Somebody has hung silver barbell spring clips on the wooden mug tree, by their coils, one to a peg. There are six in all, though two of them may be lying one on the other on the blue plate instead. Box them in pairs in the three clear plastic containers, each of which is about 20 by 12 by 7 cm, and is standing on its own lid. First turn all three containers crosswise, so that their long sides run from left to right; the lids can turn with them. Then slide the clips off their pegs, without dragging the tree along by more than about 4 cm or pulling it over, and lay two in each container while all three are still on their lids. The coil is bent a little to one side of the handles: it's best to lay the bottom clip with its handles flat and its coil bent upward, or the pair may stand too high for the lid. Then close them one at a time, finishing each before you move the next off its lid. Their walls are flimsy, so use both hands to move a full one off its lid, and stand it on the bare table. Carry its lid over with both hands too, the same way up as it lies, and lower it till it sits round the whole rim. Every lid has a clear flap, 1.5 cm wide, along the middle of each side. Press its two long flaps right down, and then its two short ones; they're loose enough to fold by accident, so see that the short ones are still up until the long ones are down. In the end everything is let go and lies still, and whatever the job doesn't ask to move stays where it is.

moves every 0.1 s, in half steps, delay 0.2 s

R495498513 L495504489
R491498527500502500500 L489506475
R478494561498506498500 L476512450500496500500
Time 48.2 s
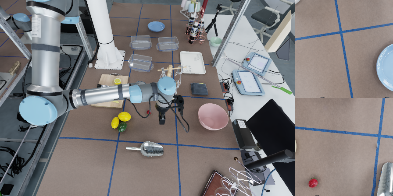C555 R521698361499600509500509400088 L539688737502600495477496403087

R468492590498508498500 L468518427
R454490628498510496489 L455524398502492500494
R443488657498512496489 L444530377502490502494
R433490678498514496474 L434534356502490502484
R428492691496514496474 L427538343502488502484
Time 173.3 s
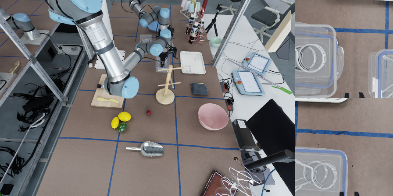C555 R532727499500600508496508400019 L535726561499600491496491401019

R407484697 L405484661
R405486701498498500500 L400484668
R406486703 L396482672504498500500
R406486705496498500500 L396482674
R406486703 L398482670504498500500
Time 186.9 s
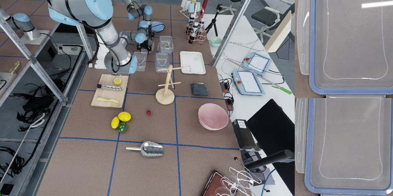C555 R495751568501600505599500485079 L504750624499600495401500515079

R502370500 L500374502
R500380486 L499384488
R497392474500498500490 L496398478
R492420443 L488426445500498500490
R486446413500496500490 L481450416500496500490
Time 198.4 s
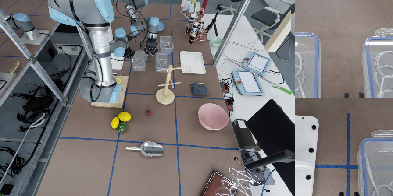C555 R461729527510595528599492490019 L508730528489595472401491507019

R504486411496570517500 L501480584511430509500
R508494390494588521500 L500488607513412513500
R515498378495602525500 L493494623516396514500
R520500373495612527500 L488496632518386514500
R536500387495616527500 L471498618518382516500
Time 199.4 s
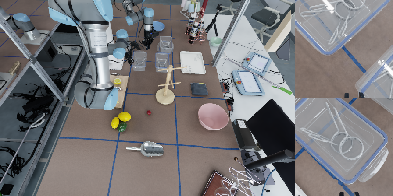C555 R467726501508599515555508417019 L503726553499598481433485427019

R580504477494590521500 L420502523515406512500
R567506483496574519500 L432502518511422511500
R547512489497550512500 L453508513509446507500
R531518493499532508500 L469514509504464504500
R520516496498518504500 L483514506502480502500
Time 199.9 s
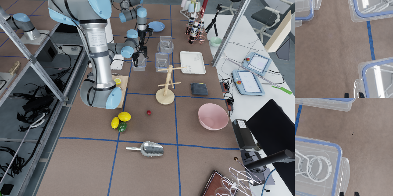C555 R479727496502600510506509401019 L490727558500599490482490402019

R512512499498510502500 L492510503502488502500
R506508499 L496506500
R504504500
R502504500
hold
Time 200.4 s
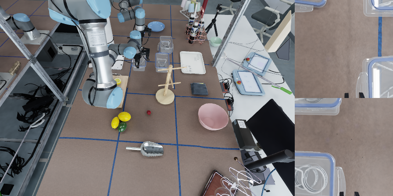C555 R482728496500600509494509401019 L487728559499600492494492401019

hold
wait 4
R502510500500498500500 L500510500
R504520500500496500500 L498520500500496498500
R506530499 L496530498
R504536502 L496538498
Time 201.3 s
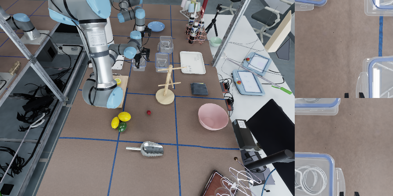C555 R483730495500600508494508401019 L487729559499600492495492400019

R502540502 L496542498
R500540504 L498542498
R499532508 L497534494
R499524512 L499526490
R499514512 L499516492
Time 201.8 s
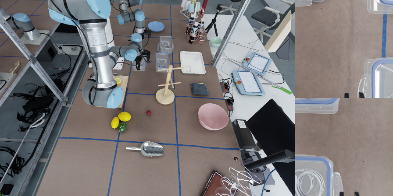C555 R483735495500600508495508400019 L486734558500600492496492400019

R499508510 L499508492
R499504506 L499504494
R496502504 L497502494
R496500504 L497500494
R496500504 L497500494
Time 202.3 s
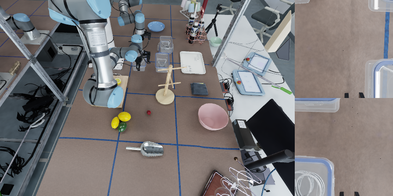C555 R484737496500600508495508400019 L487736558500600492497492400019

R496500504 L498500496
R496500504 L498500496
R496500504 L498500496
R496500504 L498498496
R496498504 L498498496
R496498504 L498498496
R496498504 L498500496
R498490498 L498492502
R499482490 L499484508
R499458488 L499464512
R498438486 L500446516
R506436495 L508442519
R511440505 L513442523
R529456529 L528452531
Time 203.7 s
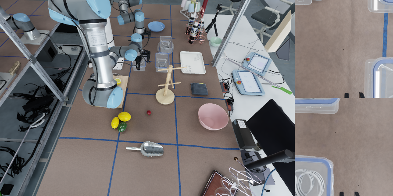C555 R484732495500600508495508400019 L486732559500600492496492400019

R546468551 L543464542
R573476583 L567474559
R596484606 L587480575
R617486630498498500500 L609484593
R631486645 L624484605
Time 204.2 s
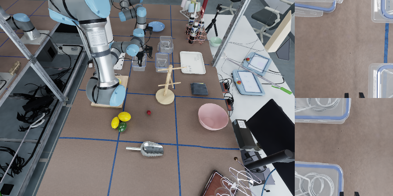C555 R490727502500600508496508400019 L492726565500600492497492400019

R640484654 L637484616502500500500
R644484659 L646486623
R644482661 L651486626
R647482663 L653486628
R647482663498500500500 L653486630502500500500
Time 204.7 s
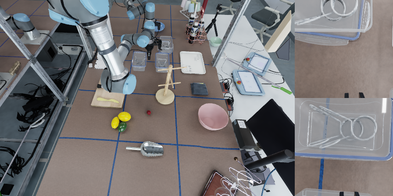C555 R510725524500600507496507400019 L512724581500600493496493400019

R647482663 L653486630
R645482663 L649486629
R644482661498498500500 L647486627502500500500
R631484647 L631488614
R619484634 L620488604
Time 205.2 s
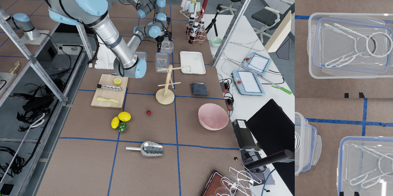C555 R532723549500600506496506400019 L535722600500600493497493400019

R594486604 L594490582
R573488581 L573492562
R548492553 L549494539
R528494533 L531496523
R514496519 L517498512
